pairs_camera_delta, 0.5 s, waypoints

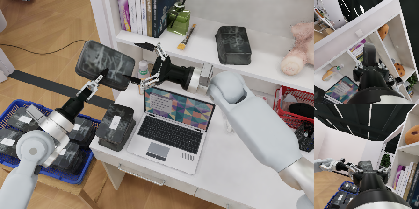R -84 -132 716, -94 -32 9, 33 -91 25, 102. L -163 -103 768, 57 -76 31, 40 -7 -91, 49. Camera 1003, 0 -57 -82

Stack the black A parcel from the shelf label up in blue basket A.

R: position x=+91 y=-9 z=-8 rotation rx=-14.4 ry=+16.5 rz=+13.4 grip=+1 | L: position x=-61 y=+34 z=+81 rotation rx=+17.3 ry=-25.7 rz=+15.8 grip=-43
